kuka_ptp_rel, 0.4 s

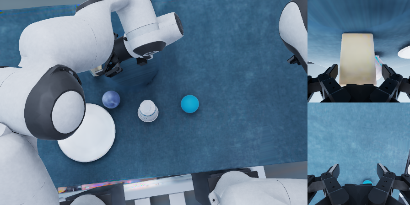R joints -6 -25 -13 -143 -6 117 29, 380 -393 300, -1 1 -100, -100 0 1, 73. L joints 2 44 -37 -107 66 86 -23, 511 152 79, 0 84 -54, -100 0 1, 85. Camera 125 10 994, 22 -3 -97, -15 -99 0

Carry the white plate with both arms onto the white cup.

R: PTP_REL {A1 1.56, A2 0.56, A3 3.88, A4 -0.64, A5 1.93, A6 -2.29, A7 8.77}
R: GRIP(24.0)
L: PTP_REL {A1 -1.34, A2 -2.14, A3 -1.12, A4 2.13, A5 -4.78, A6 -1.80, A7 -0.10}
L: GRIP(41.0)
